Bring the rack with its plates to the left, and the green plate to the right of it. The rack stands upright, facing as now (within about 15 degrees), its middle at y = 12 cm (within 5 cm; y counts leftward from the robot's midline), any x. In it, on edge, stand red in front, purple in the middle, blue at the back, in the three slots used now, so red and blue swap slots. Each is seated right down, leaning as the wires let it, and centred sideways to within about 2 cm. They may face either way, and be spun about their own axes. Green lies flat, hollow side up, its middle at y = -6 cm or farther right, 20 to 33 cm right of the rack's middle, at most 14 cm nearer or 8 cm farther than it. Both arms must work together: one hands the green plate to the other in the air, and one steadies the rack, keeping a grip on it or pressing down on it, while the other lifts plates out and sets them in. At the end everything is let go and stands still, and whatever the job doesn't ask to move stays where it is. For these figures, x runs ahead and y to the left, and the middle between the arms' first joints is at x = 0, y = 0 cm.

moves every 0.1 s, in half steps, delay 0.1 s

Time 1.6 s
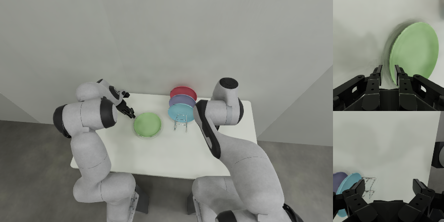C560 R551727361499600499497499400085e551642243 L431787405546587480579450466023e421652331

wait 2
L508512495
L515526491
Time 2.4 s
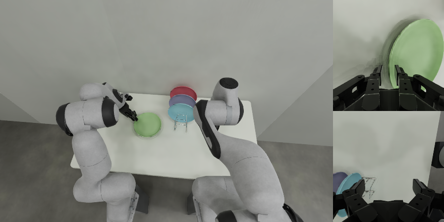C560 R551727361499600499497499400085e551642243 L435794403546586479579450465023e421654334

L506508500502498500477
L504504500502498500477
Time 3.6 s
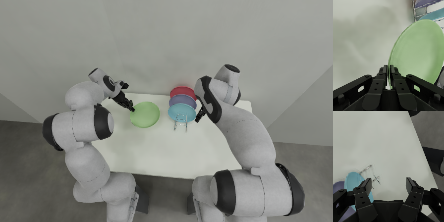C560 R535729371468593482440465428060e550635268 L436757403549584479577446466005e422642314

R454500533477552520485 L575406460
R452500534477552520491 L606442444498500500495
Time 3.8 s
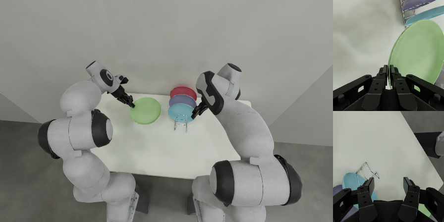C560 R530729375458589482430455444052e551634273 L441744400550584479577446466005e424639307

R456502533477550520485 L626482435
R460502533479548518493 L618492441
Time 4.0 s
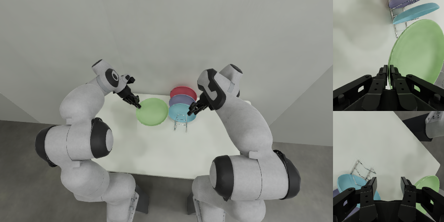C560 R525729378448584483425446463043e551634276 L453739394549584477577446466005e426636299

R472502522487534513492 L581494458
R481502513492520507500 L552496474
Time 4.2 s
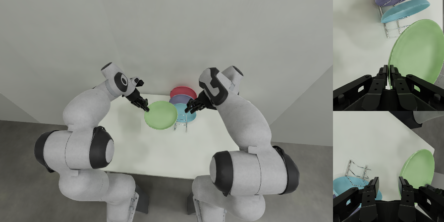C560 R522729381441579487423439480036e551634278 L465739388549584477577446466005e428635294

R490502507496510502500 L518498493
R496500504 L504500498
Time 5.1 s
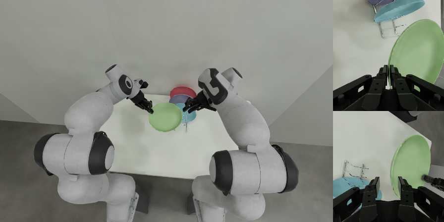C560 R518731382439578488423438486034e551634279 L469738386550584478577446466005e428635291

R468536496
R486526497
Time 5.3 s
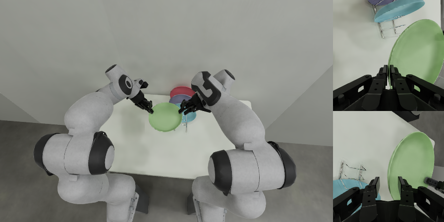C560 R513735382440579488422439486034e550634280 L469738386550584478577446466005e428635291

R488518499
R490508499500498500466
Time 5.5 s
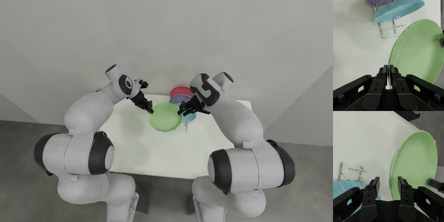C560 R512737382440579488422439487034e550634281 L469738386550584478577446466005e428635291

R496504498500498500466
R500502500500500500470
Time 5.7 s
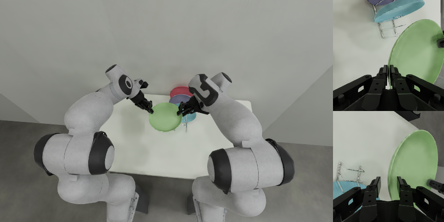C560 R511738381440579488422439486026e550634282 L469738386550584478577446466005e428635291

R500500500500500500479
R500500500500500500488
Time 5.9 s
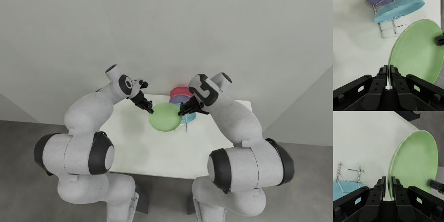C560 R511738381440579488422439486009e550634282 L469738386550584478577446466005e428635291

R502500500500500500493
R502500500500502500493
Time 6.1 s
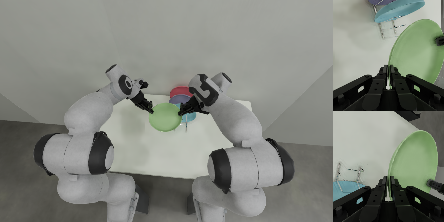C560 R511738381440579488422439486007e550634282 L469739386550584478577446466005e428635291

R502500500500502500493 L500496500500500500529
L498494500500500500529
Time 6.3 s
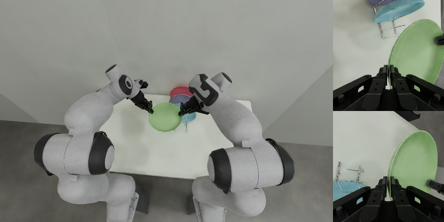C560 R511738381440579488422439486007e550634282 L469738386550584478577446466007e428635291

L494488502500500500526
L488484505500498500517
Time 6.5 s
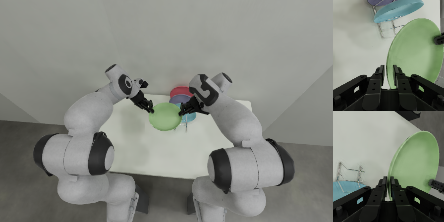C560 R512738382440579488422439487006e550634282 L469737386550584478577446466021e428635290

L469478510494492496508
L451474514490486495500
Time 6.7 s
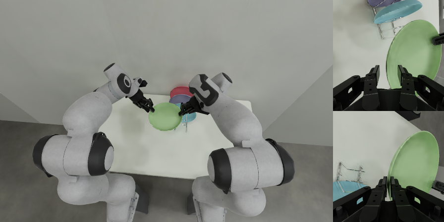C560 R512738382440579488422439487006e550634282 L468735387551583479577445468034e428635290

R510500503 L443518510481470487500
R521500507 L452566505473456482500
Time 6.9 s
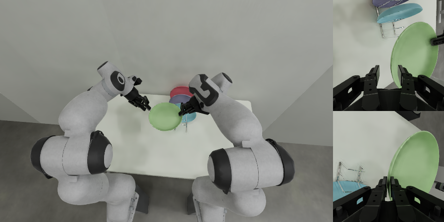C560 R512738382440579489422439486006e550634282 L462733388555581479577441477034e427635291

R551500518 L486592495468452478500
R572502525498498502494 L512576495470452480500
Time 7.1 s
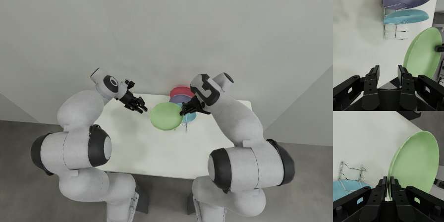C560 R515738382440579489422439487006e550634282 L457741387565574480575434498034e425635295

R587502532 L561552490473452482500
R586504530500498504494 L587554484473450482500
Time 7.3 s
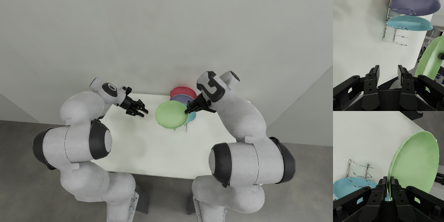C560 R523738385439579489423438487006e551634286 L460748387573566485568429518034e425636299

R585502532 L605558478471450482500
R584502530498498502494 L603556482471450482500
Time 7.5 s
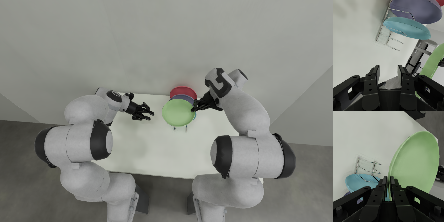C560 R532739389438578489423437486006e553635290 L470753384580559492557428538034e426636300

R582502530 L599554485470450480500
R576502529498498502494 L601556483471450482500
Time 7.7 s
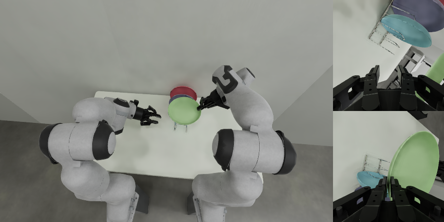C560 R541739392438577489424437486006e555636294 L481758382585553501543429556034e428637302

R553502518 L606560490475458486500
R535500512 L608558502481466487500
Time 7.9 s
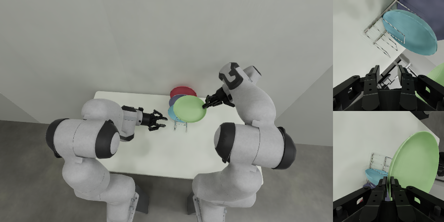C560 R548739394437577489424436486006e557637298 L492764380588547510527434570034e431638305

R512500505 L579544514489480493500
R504500502 L547534515496490498500
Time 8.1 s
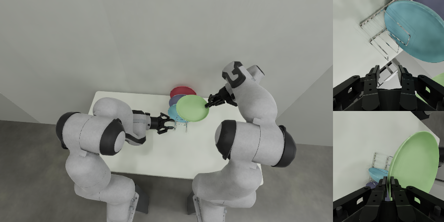C560 R551739395437577488424436486006e558637300 L503769380588544517517437576034e435640310

L513510511
L504506502
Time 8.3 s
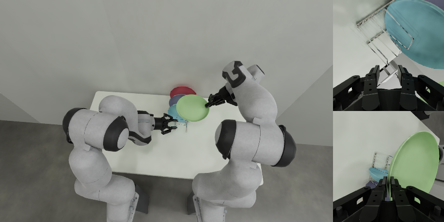C560 R551739395437577488424436486006e558637300 L507771382588544519514438577034e436642314

L498506496
L498504498
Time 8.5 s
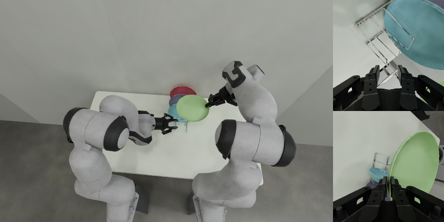C560 R551739395437577488424436486006e558637300 L507771382588544519514438577034e436642314

L498504498
L498504500
L498504500
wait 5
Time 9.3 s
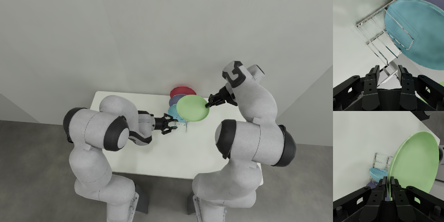C560 R551739395437577488424436486006e558637300 L507772382588544519514438577034e436642314

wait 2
L518510503
L536520505
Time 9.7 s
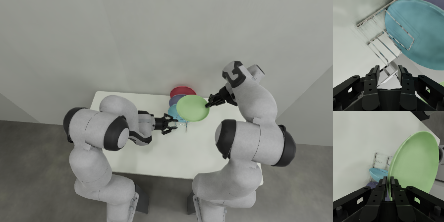C560 R551739395437577488424436486006e558637300 L507772382588544519514438577034e437642315

L547524509
L543522509
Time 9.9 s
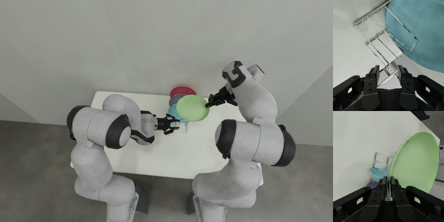C560 R551739395437577488424436486006e558637300 L511774382588544518514439578034e438644318

L527512508
L519510507
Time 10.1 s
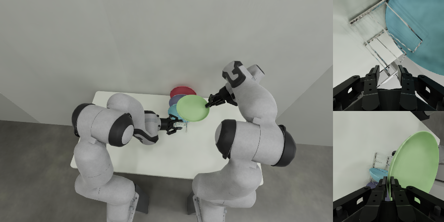C560 R551739395437577488424436486006e558637300 L515776383588544519514439578034e440646320

L508506503500500500466
L504502502500500500466
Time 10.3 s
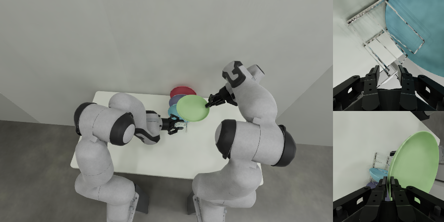C560 R551739395437577488424436486006e558637300 L517777384588544519514439578032e440647321

L502500500500500500470
L500500500500500500479
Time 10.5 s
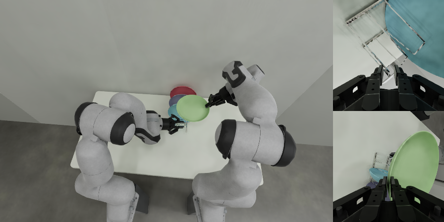C560 R551739395437577488424436486006e558637300 L517777384588544519514439578016e441647322

L500500500500500500488
hold
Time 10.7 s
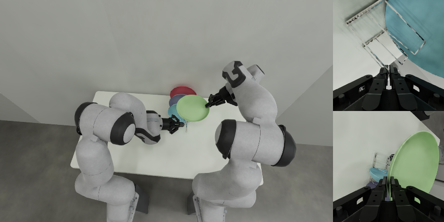C560 R551739395437577488424436486006e558637300 L517777384588544519514439578003e441647322

L496492498
L492486499
L468482498
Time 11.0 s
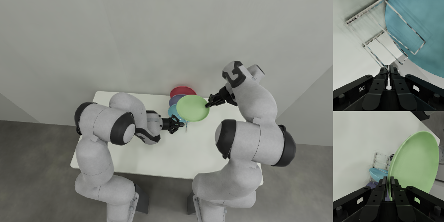C560 R551739395437577488424436486006e558637300 L517777384588544518514439578003e440646321

L450484498
L426490497
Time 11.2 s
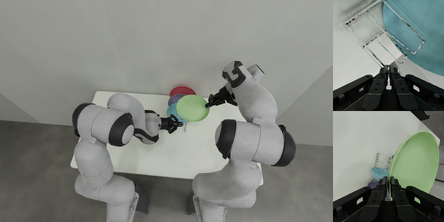C560 R551739395437577488424436486006e558637300 L513776384588545519515439578003e439645320

L416494498
L412494496
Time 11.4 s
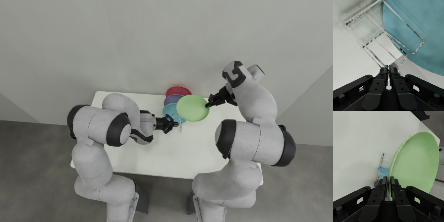C560 R551739395437577488424436486006e558637300 L505775384588545519515439578003e436644318

L414494496
L417494496500500500497
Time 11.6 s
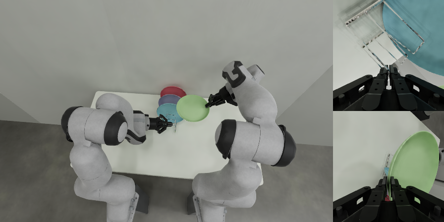C560 R551739395437577488424436486006e558637300 L496775384588545519515439578003e433643318

L416494498
L415494496
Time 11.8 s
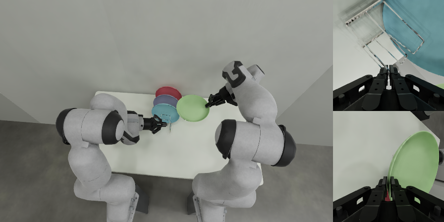C560 R551739395437577488424436486006e558637300 L487775384587545519515439578003e430643317

L414494496
L419494496
